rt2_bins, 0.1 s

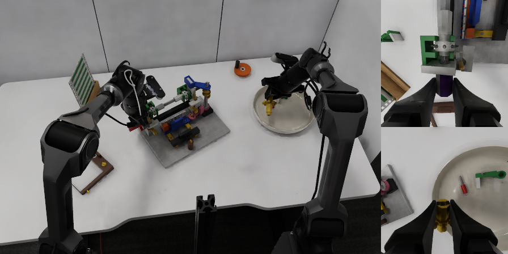R 462 -300 91, 24 34 -91, -1 -94 -35, 20. L 393 134 115, 15 4 -99, -88 -46 -15, 24. Camera -291 43 1039, 57 -6 -82, -10 -99 0

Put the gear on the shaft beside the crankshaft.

0 133 133 132 135 128 116 255 128 128 128 128 128 128 255
